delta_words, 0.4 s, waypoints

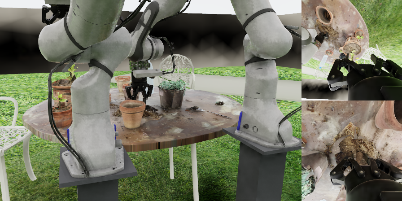R -55 309 1244, 1 100 0, -90 1 -44, 48. L -341 -24 1068, -12 90 42, -94 2 -33, 88. Camera 358, 0 23 97, 100 0 0

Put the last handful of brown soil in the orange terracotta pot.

R left 3 down 5 away 3 cw 1 close 43 L open 1
